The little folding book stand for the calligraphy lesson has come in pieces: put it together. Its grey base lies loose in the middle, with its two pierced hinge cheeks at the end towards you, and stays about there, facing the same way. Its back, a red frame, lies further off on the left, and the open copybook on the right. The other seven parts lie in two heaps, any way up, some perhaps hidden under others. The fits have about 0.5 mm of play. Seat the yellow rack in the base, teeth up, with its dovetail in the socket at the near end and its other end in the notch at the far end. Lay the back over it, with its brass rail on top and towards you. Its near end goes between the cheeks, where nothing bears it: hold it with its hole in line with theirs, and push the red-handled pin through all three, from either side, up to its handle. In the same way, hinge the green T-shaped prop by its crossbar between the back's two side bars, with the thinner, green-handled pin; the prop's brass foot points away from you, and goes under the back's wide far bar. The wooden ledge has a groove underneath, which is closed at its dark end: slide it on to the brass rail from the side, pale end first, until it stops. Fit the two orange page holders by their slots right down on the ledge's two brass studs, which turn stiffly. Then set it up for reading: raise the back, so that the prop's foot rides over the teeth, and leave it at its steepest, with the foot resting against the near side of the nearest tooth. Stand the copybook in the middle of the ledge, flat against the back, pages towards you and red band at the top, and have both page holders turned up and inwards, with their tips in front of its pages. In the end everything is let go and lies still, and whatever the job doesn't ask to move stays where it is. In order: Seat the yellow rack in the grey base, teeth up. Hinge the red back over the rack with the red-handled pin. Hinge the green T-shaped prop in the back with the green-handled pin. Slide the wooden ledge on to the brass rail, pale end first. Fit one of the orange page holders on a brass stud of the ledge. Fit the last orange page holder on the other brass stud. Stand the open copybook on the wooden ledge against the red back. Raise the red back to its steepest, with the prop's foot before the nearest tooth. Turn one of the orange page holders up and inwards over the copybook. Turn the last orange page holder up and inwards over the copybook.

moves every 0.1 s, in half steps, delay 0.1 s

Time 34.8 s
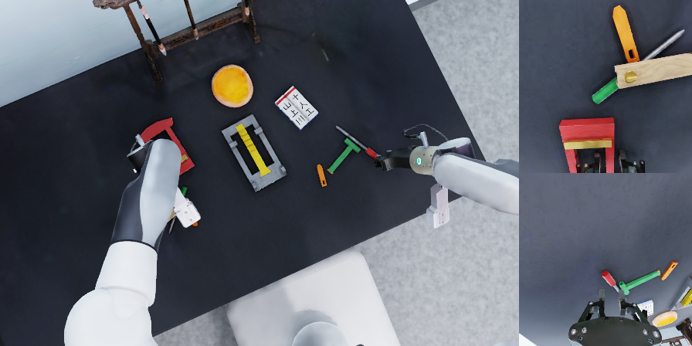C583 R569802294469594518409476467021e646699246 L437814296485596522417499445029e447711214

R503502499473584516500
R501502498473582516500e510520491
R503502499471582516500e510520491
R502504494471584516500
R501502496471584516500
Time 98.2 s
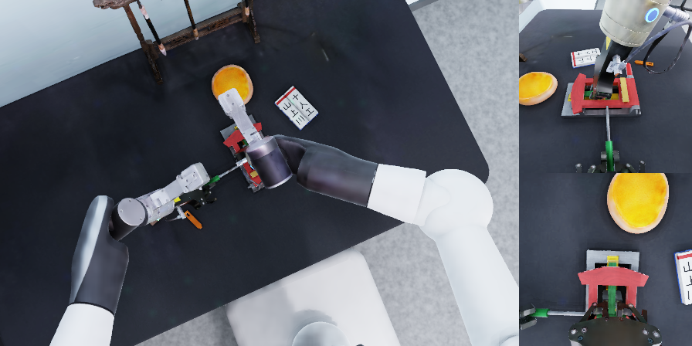C583 R491808300484595528587500549011e576728259 L471806279559572536551501414010e426719188

R498500495 L518492504
R498500495 L518492504
R498502495 L520492505
R498502495 L520492505
R498502495 L520492505
R498500495 L520492505
R498500495 L520492505
R498502495 L518492504
R498502495 L518492504
R498502495 L518492504
R498500495 L518492504
R498500495 L513492500
R498502495 L507492498
R498502495 L507492498
L503494497
L500494494
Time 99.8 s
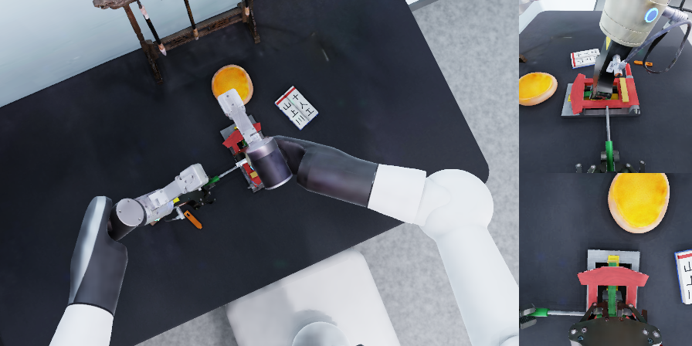C583 R491808300484594528587500549011e576728259 L471806279559572536551501414010e426719187

L500496494
L503496497
R505502504 L504498499
R505502504 L504498499
R503502503 L504498499
R503502503 L504498499
R503502503 L504498499
L503498499
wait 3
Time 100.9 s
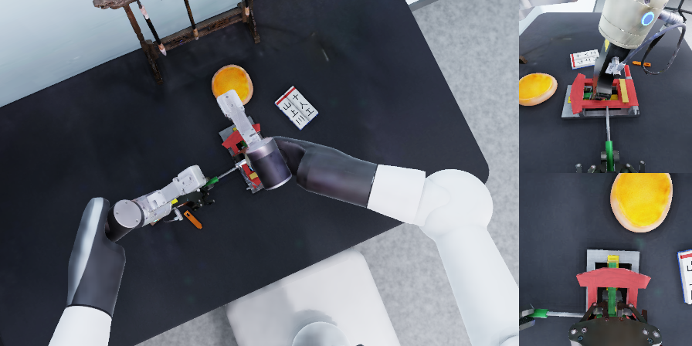C583 R491808300483595528587501549011e576728259 L470805278560571536550501413010e426719187

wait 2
R499498502 L505502504497500501491
L508502507497502503491
L511500510
R498496499 L513500513499504502491
R496496499 L514500513499506502491
R494496498 L518500517501506504491
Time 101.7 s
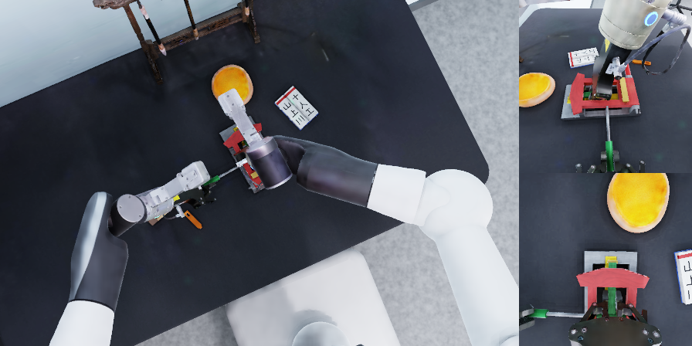C583 R492808300485595528587500549011e576728259 L471806280559574533548500413010e427719189

R492496497 L517498512
R491496495 L516494510
R491496495 L514494507
R491496495 L514494507
R491496495 L514494507
R489496494 L514494507
R489496494 L514494507
R491496495 L514494507
R489496494 L514494507
R489496494 L514494507
R489496494 L514494507
R489496494 L514494507
R489496494 L514494507
R489496494 L508492503
R489496494 L502492501
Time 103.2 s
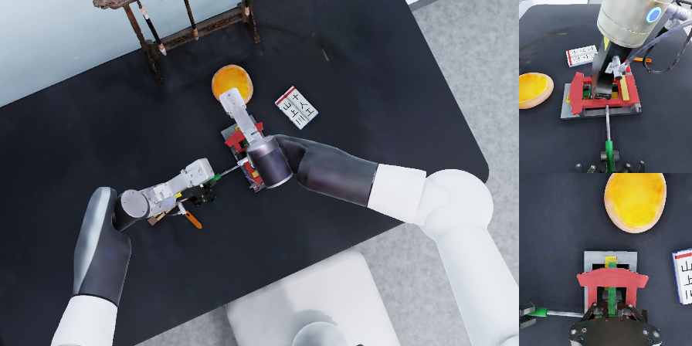C583 R492808301485595529587499549011e576728259 L472807280558575532547501412010e428718191

R489494494 L500492500
R491496495 L496494499
R495496496 L492496497
R495498496 L491498497
L494498498
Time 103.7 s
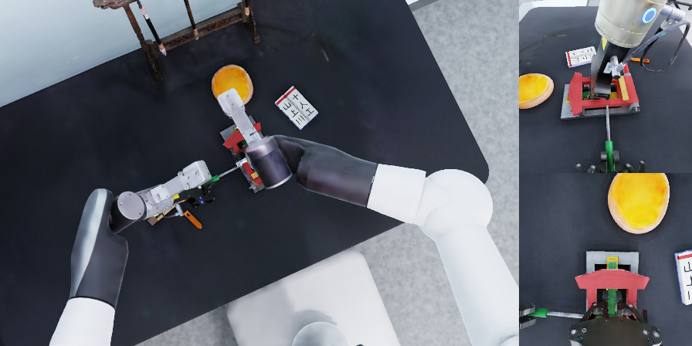C583 R491808300484595528587500549011e576728259 L471806279559574532546501411010e428718190

L496500501
hold
hold
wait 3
L503500503499498502491
L509502505
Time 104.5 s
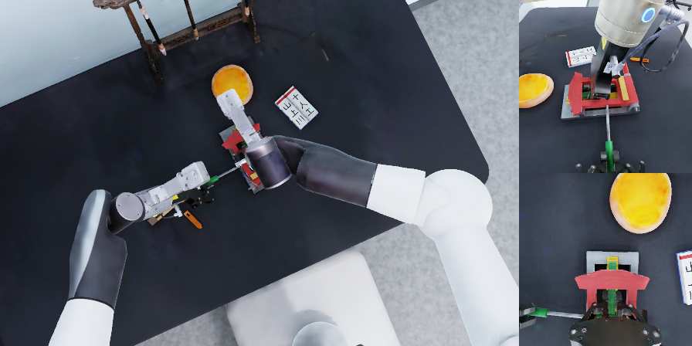C583 R491808300484595528587500549011e576728259 L470806279559574532546501411010e427718190

L509500505
L513500506499498502491
L516500508499496504491
L516496508
L520494509
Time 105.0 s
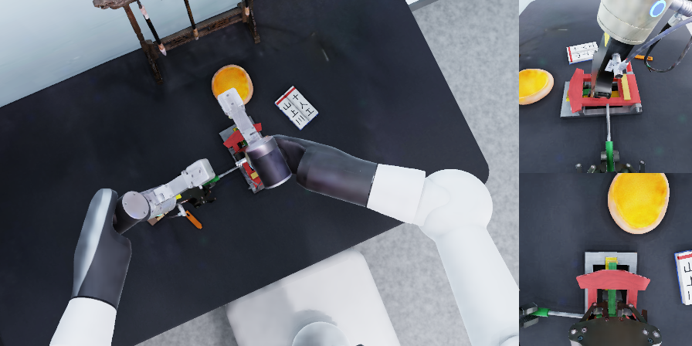C583 R491808300484595528587500549011e576728259 L471807279556577532549501413010e427718190

L524494510501500503491
R497500497 L522492510
R496500494 L520490509
R494500494 L519490507
R494500494 L519490507
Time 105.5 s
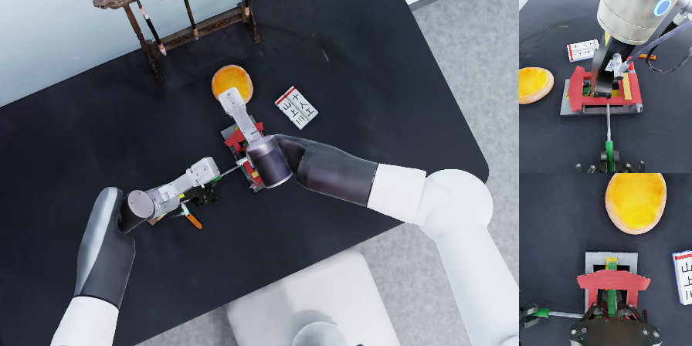C583 R492808301485595529587499549011e576728259 L472808280553578532550501413010e428717191

R494500494 L519490507
R494500494 L517490506
R494500494 L517490506
R494498494 L517490506
R494498494 L517490506
R494500494 L517490506
R494500494 L517490506
R494500494 L517490506
R494500494 L517490506
R494500494 L513490505
R494500494 L508490501
R494500494 L504490499
R494500494 L499490497
R494500494 L495492496
R497500497 L493494496
L495496496
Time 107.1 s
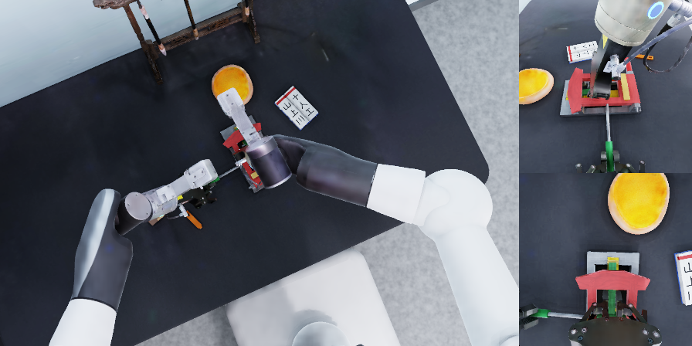C583 R491808300484595528587500549011e576728259 L471807279554578532549502413010e427717190

L498496499
hold
hold
L499500497506498506491
L496502494510496514491
L496502494516496520491
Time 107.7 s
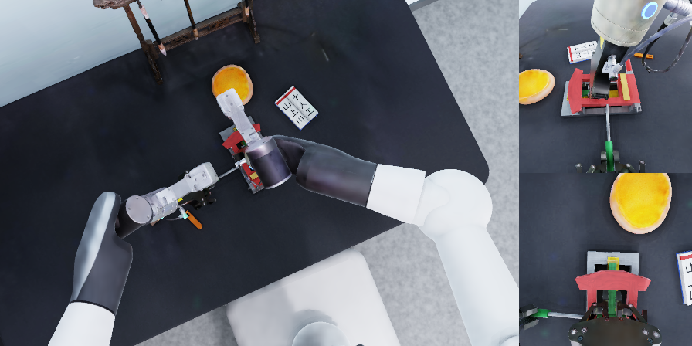C583 R491808300483595528587501549011e576728259 L471806279552578535550506413010e426716188

L497502497521498524491
L498500495524498523491
L498500495526498524491
L498502495526498522491
L498504493526500522491
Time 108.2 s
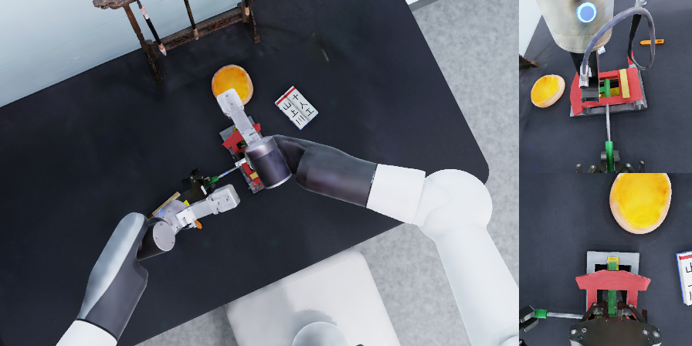C583 R491808300484595528587501549011e576728259 L471806279535577553547534419010e422715181

L498506493525500519491
L498506493525500515491
L498508493514500509491
L498508493
L498506495
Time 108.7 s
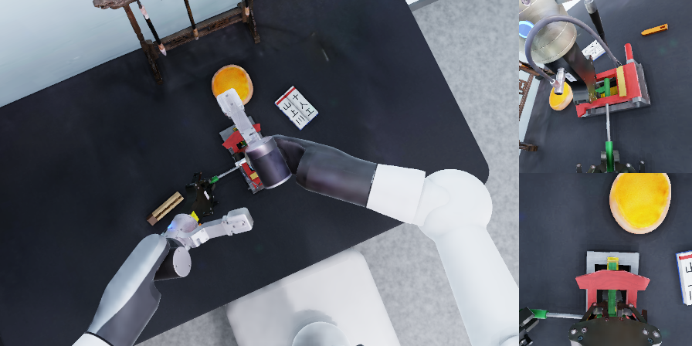C583 R491808300484595528587500549011e576728259 L470806279526570567541555427010e421716177

L498506495
L498506495
L499504496
L499504497
hold
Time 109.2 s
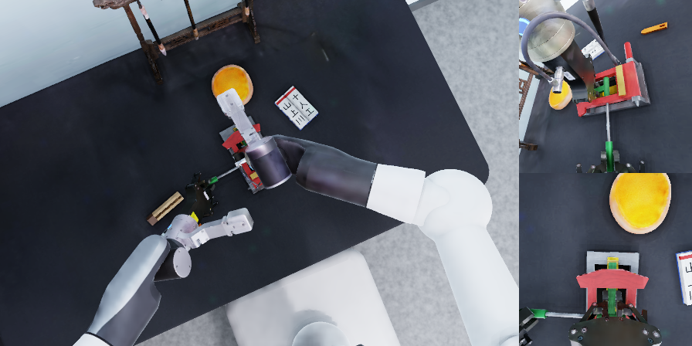C583 R491808300484595528587500549011e576728259 L470806279525570567541555427010e421717177

hold
hold
hold
hold
hold
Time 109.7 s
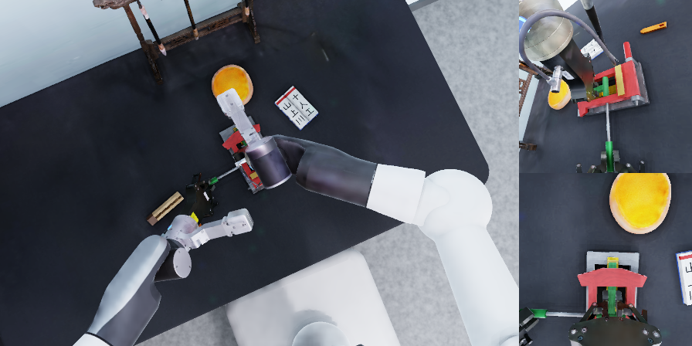C583 R491808300484595528587500549011e576728259 L470806278525570567541555427010e421717177

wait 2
R501500498 L502498501
hold
L506498502
L509498503
L513498506
L514498507
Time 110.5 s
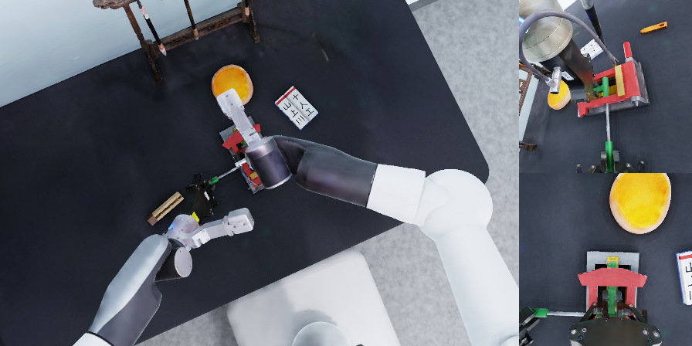C583 R491807300484595528587500549011e576728259 L471806279525570567541555427010e421717177

L513498506
L513498506
L509498503
L506498502
L504498501
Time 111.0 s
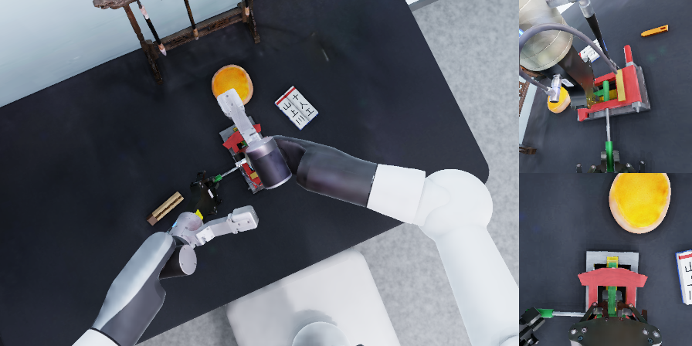C583 R491808300484595528587500549011e576728259 L473806280525570567541555427010e422717179

L504498501
L504498501
L504498501
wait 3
L511500506
L518500508
L521500512
L521502512
L521502512
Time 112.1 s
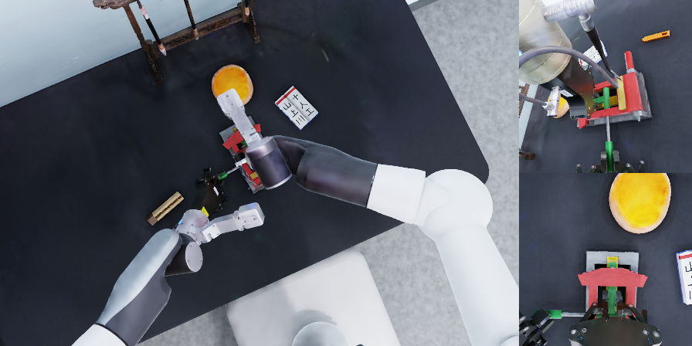C583 R491808300484595528587500549011e576728259 L476806282525570567541555427010e423718181

L520502511
L518502510
L516502510
L514502509
L512502508
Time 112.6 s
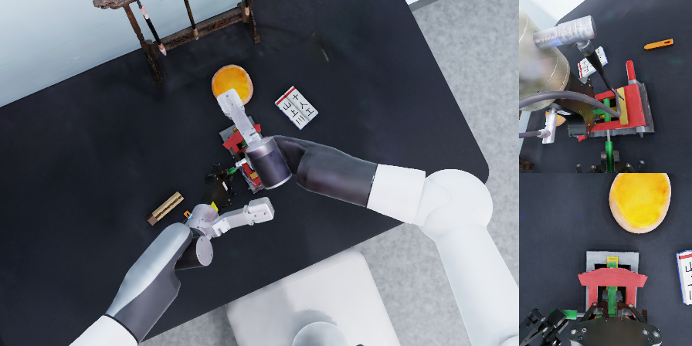C583 R491808300484595528587500549011e576728259 L481806284525570567541555427010e425720185

L507502504
L507502504
L509502505
L509502505
L509502505
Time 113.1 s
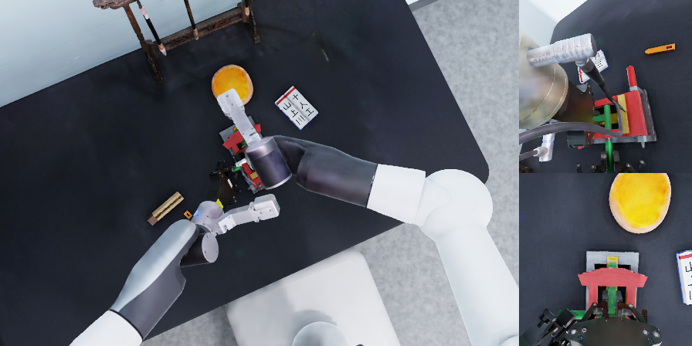C583 R491808300484595528587500549011e576728259 L483806286525570567541555427010e426720187

L511502506
L507502504
L504500501
L504500501
L504500501
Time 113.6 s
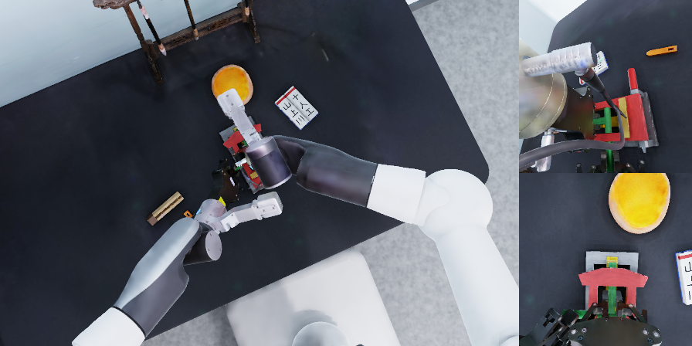C583 R491808300484595528587500549011e576728259 L484806287525570567541555427010e427721188

L504500501
L504500501
L504500501
L504500501
L504500501
L504500501
L504500501
L504500501
L504500501
L504500499
R501500498500500500514 L504500499500500500514
R501500498500500500511 L504500501500500500514
R500500500500500500509 L504500501500500500512
R504500506 L493498502
R502500505 L494500500
L494500500
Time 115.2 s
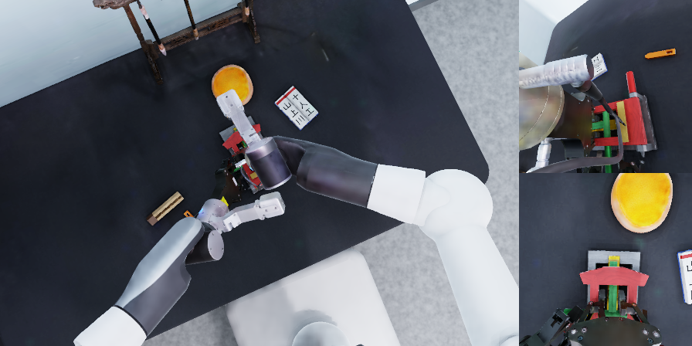C583 R491807299483595528587501550021e576728259 L486806287525570567541555427023e427721188

hold
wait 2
R506466496 L500474481
R510430491500498500500 L500448462
R525434494502486505500 L476448458497496497500
R544460500506476508500 L454466457495494496500
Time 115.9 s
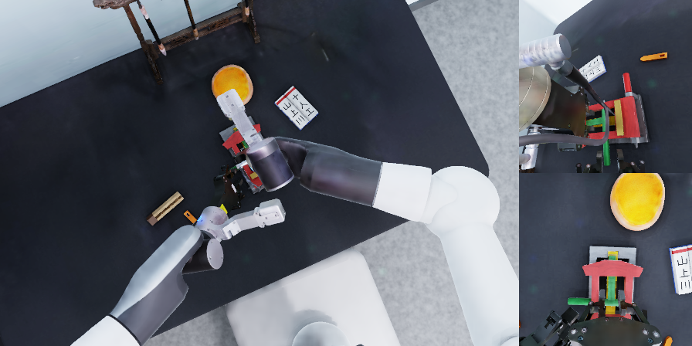C583 R492800298483595528586501552021e580726260 L485801281525571566541554427023e424718184

R550482502504480506500 L452480467494494498500
R548490502502480505500 L452490469492492497500
R545494499504476508500 L443496468491492497500
R552498503504478506500 L435498467492490497500
R553500499502478505500 L435496467492490497500
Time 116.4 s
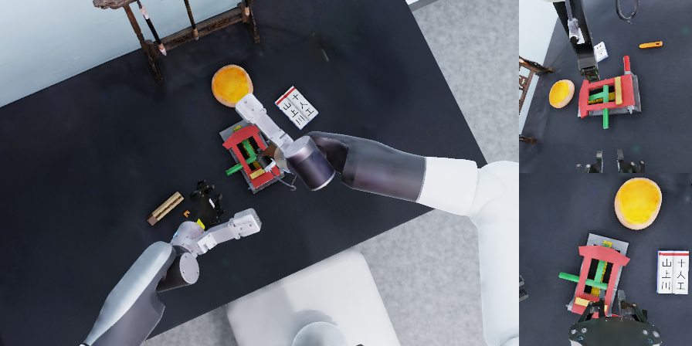C583 R502795297470592526573504569021e598723263 L472797272523574563548548426023e419712172

R552500497502476505500 L437498461491492495500
R553500499502478505500 L438498466491492495500
R552500497504478506500 L438500466491490497500
R554500497504476508500 L433498466491490497500
R552500497502478505500 L435498467492490497500
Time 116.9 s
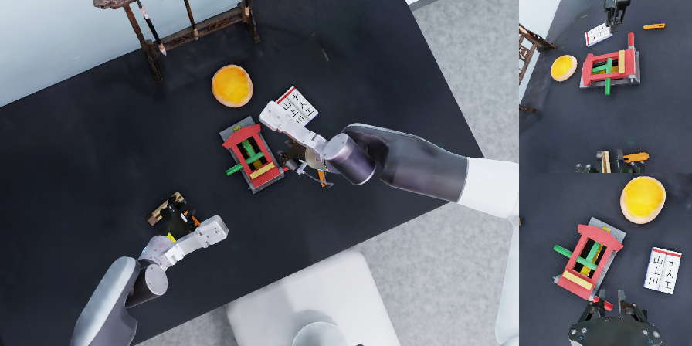C583 R513794296459589522555505583021e614720261 L458797263521578558555540427023e417708161

R554498502502478505500 L433498466492490497500
R551496499504476508500 L434500465491490497500
R552496501504478506500 L435498467491490497500
R558496499504474506500 L462498483494494498500
R566494499506468508500 L486498497
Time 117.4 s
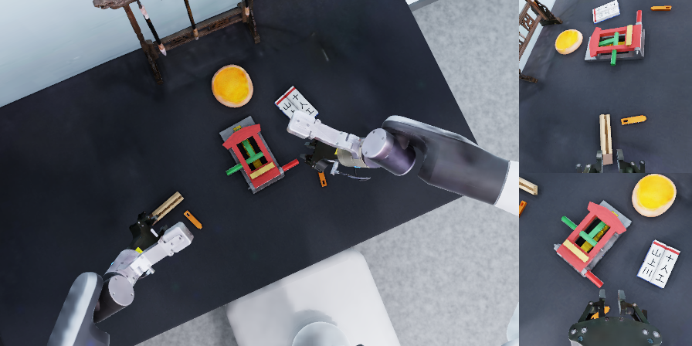C583 R524793295450585514534505594021e628715257 L443797255519582554562532428023e416705152

R550498502504482506500 Le501508496
R544498502502484505500 Le501508496
R540494495502478505500 L501504496
R549496504503482503500 L499504496
R528498503503490503500
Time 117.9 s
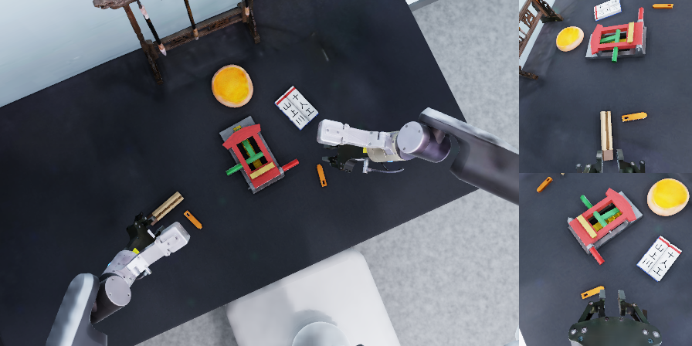C583 R536792294443582505513503599021e637710253 L442797255519582553562532429023e416706151

R525500502501492503500
R524498498501488504500
R527498503501490503500
R522500503501492503500
R518498502501492503500
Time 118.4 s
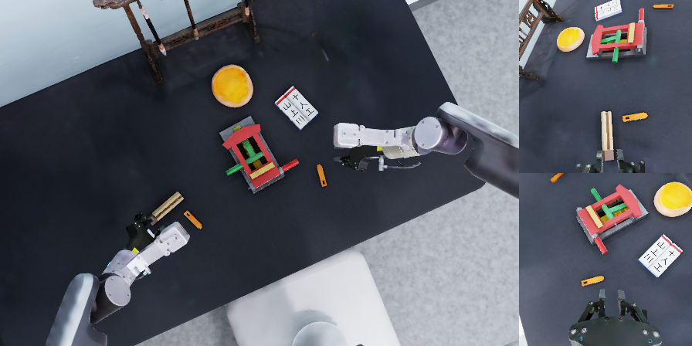C583 R541792294440580501503501600021e640709250 L442797255519582554562532429023e416706151

R521500501502494501500
R519498500502494501500
R515498499501494503500
R510500501
R508502503
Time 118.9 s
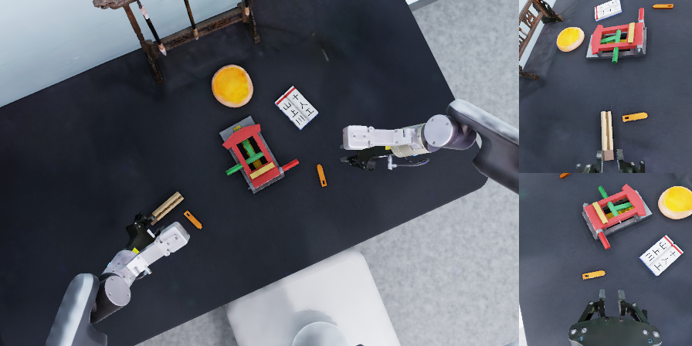C583 R544791294438579498497500600021e642708249 L442797255519582554562532429023e416706151

R504502499
hold
hold
hold
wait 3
L505522516500500500514
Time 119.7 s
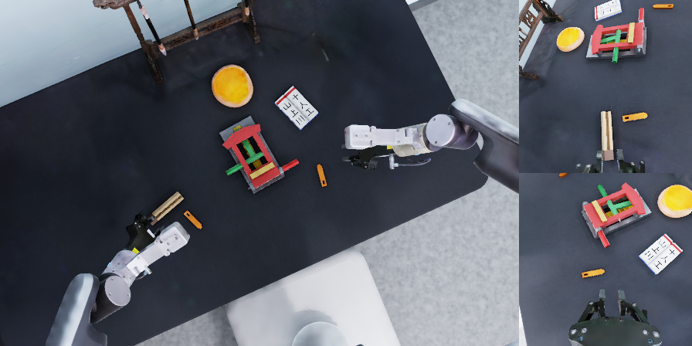C583 R545792294438579498497500600021e642708249 L442797255519582554562532429023e416706152

L509542529500500500513
L516544527500502500509
L512536521
L509530518
L509526516
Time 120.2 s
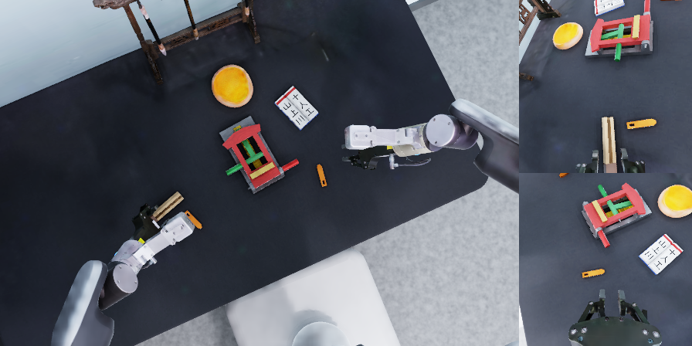C583 R545792294438579498497500600021e642708249 L443805260519582554562533429035e417710159

L509522511
L506514508
L506512508
L505512510
L508514509
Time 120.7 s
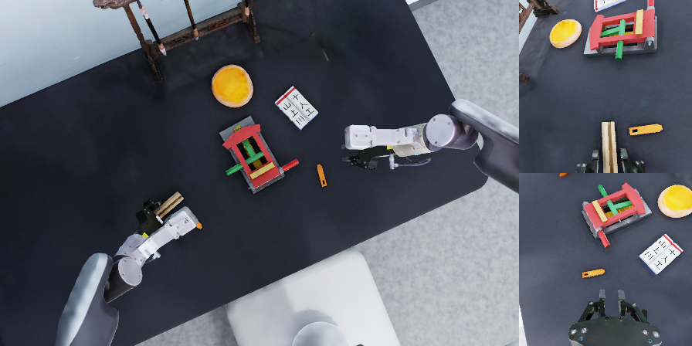C583 R545792294438579498497500600021e642708249 L444809263519582554562532429035e417712163

L506514508
L504512506
L503506503
hold
hold
